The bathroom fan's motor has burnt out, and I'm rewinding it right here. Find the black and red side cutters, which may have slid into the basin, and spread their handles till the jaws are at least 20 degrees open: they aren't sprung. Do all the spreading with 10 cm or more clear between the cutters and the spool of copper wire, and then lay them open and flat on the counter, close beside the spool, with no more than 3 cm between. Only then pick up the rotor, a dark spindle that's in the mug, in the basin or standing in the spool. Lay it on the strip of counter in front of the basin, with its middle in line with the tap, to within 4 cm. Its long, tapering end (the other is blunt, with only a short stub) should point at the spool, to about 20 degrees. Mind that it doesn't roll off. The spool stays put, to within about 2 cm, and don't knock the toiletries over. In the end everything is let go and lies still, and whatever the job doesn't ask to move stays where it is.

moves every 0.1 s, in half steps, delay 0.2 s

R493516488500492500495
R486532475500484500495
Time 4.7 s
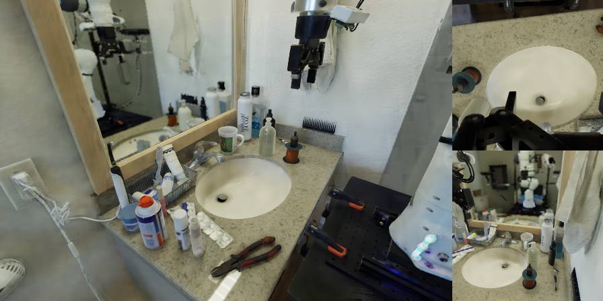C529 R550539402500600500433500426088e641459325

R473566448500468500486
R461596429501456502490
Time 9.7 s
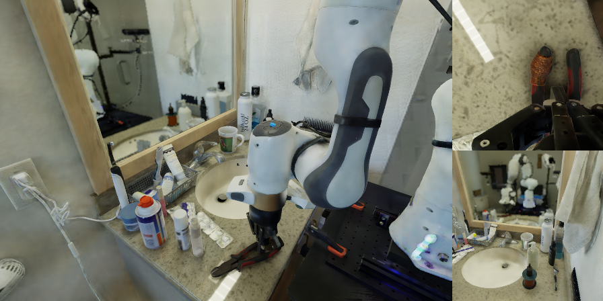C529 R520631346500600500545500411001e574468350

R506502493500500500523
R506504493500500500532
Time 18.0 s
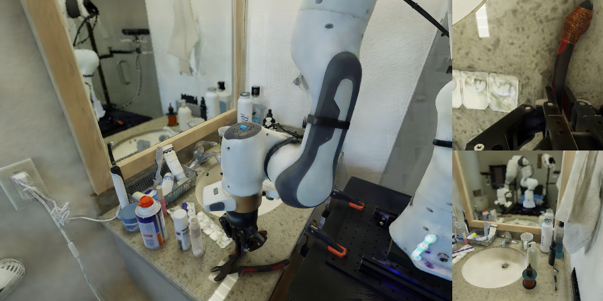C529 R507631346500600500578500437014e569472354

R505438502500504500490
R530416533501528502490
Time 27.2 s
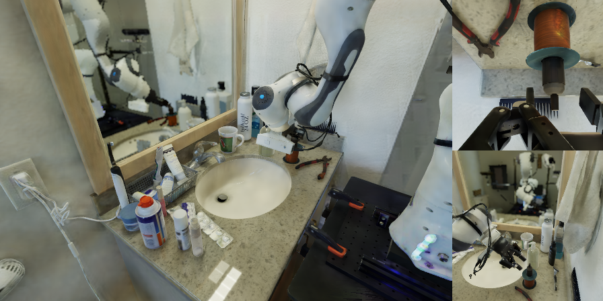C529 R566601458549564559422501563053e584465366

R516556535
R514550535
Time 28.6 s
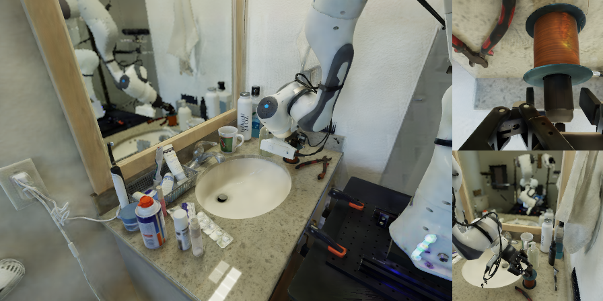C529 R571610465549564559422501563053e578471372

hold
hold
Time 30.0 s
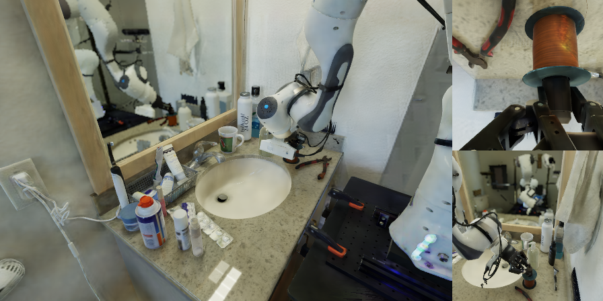C529 R570611464548564559422501563031e578472372

R502500499500500500469
hold
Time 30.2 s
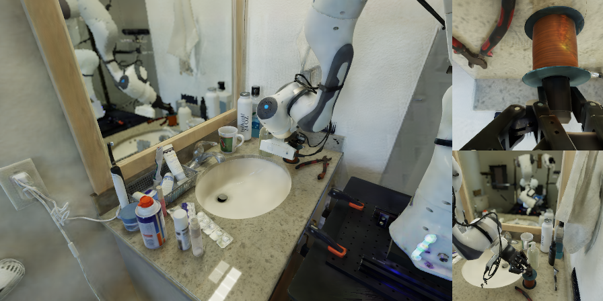C529 R570611465548564560422501563031e578472372

hold
hold
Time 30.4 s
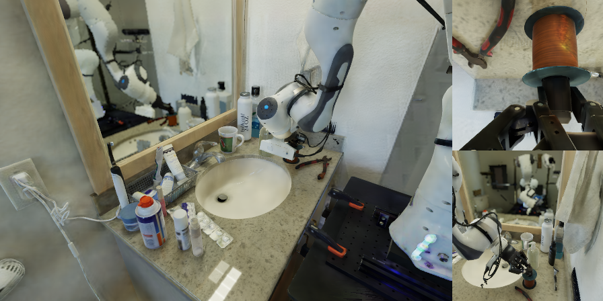C529 R570611465548564560422501563031e578472372

hold
R502476499
R502452499
R502412499
R501376497
R500354485491494495490
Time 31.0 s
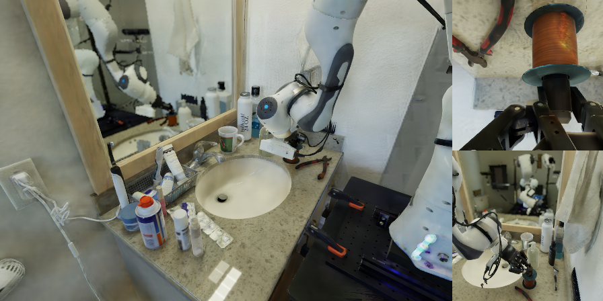C529 R570609465549564560422500563031e579471372

R502346471486488491490
R499392442469464476490
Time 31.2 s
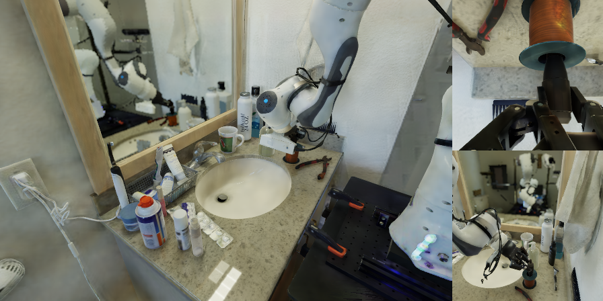C529 R570602466549562561421501562031e583468370

R498440413452444461490
R497484394443430449490
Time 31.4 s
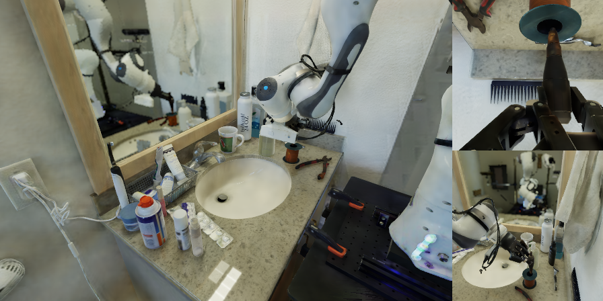C529 R569592466549562562419505558031e590463366

R496504387443422443490
R491508392444416440490
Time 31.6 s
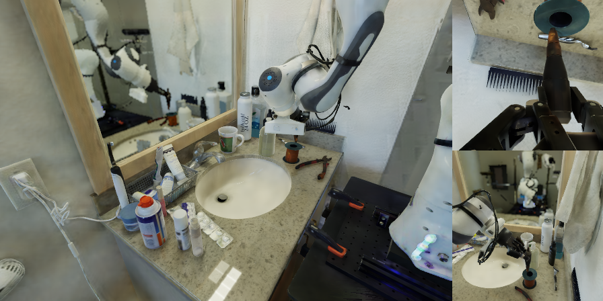C529 R568588461546564562413520544031e596460363

R490506399446414440490
R486504406448410439490
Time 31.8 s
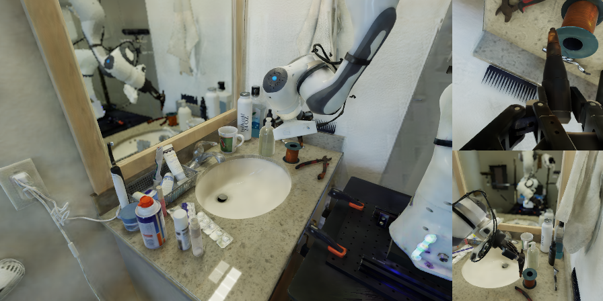C529 R568590453543566561410538523031e600458361

R486504411450408440490
R484506412453406441490
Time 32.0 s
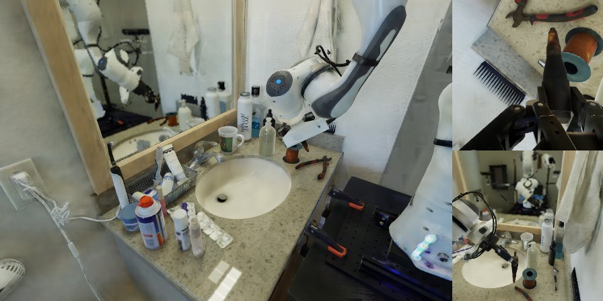C529 R567592446541568561416554497031e602457359

R482510412456406442490
R480514413456404442490
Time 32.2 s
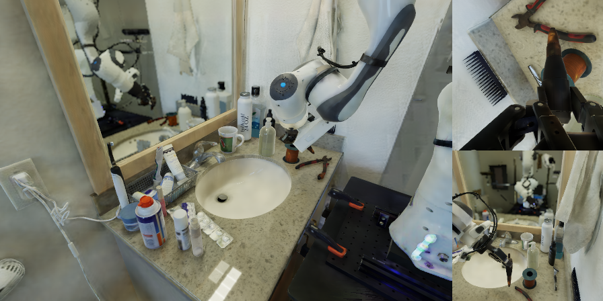C529 R567594439539569562429565472031e604457357

R479518414457404442490
R478522416459404441490
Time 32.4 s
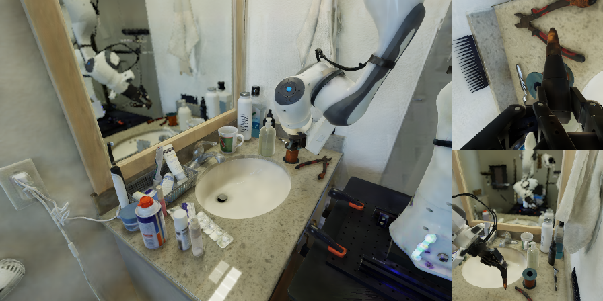C529 R566596433535570562450570450031e606456356

R476524417462402442490
R475526420464402441490
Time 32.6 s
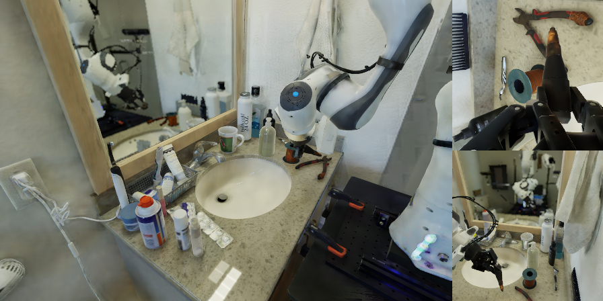C529 R565599426532571563475570433031e607456355

R475528420466402441490
R473530422469402439490
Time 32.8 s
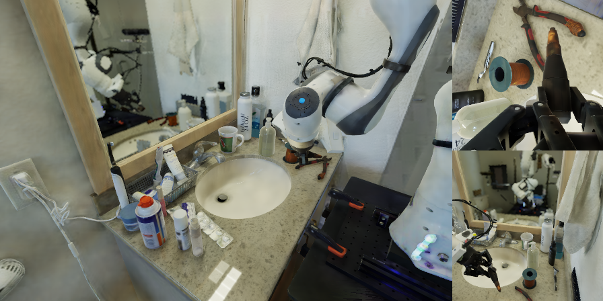C529 R564602418527573563511563423031e606456354

R473534422472402440490
R472540423474400439490
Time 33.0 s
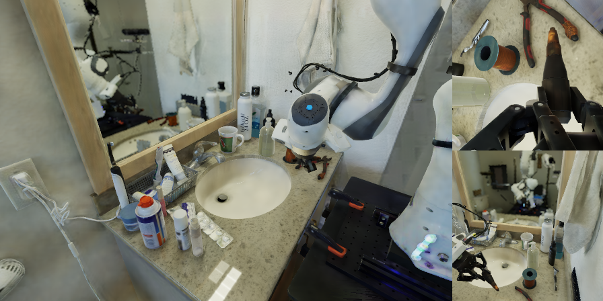C529 R563605412523574563540552425031e606456353

R472544425475400437490
R474550424477402438490
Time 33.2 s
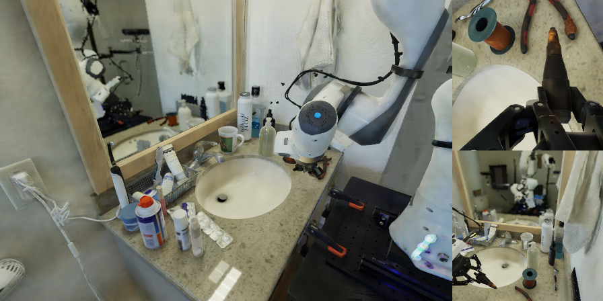C529 R562607408520574564559543432031e605456353

R474554424479404437490
R483564436485424450490
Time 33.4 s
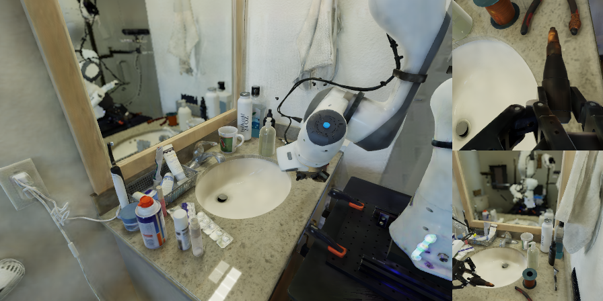C529 R561610402516575564581527448031e602456352

R490574448488442464490
R495570465491466478490
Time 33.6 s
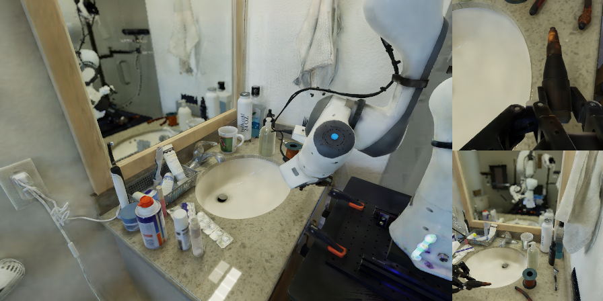C529 R560615395512576564596508472031e596458351

R493564481493482488490
R486550493496492495490
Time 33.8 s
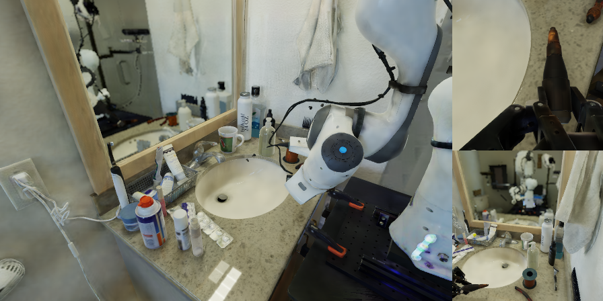C529 R561619393510576564598502482031e592459351

R481542495
R481528495
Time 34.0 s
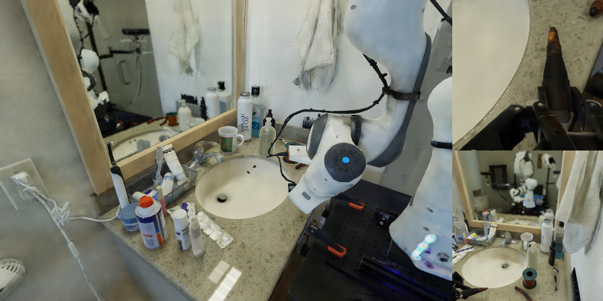C529 R562623392510577564599498486031e586462351

R481516495
R481508495
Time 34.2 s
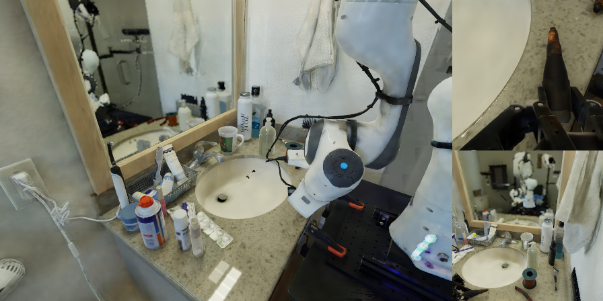C529 R562626392510576564599497487031e582463352

R481504495
R483502494
